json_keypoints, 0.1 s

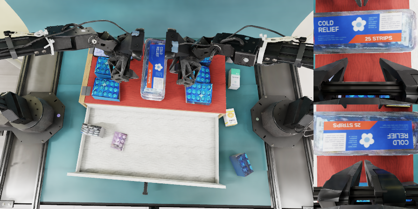R 146 -47 168, 5 52 -85, 100 -7 2, 0. L 153 74 166, -2 -52 -85, -100 7 -2, 63. Camera -163 5 806, 28 0 -96, 2 -100 1
{"right": {"points": [139.0, -110.3, 270.0, 135.6, -46.7, 167.8, 155.5, -48.1, 168.2]}, "left": {"points": [154.6, 137.1, 267.9, 111.2, 77.1, 164.7, 194.2, 71.3, 166.7]}}

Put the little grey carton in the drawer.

{"right": {"points": [145.8, -125.5, 288.8, 131.6, -64.7, 184.8, 166.6, -65.8, 185.3]}, "left": {"points": [139.6, 145.3, 292.9, 96.2, 85.8, 189.4, 179.6, 81.4, 190.6]}}
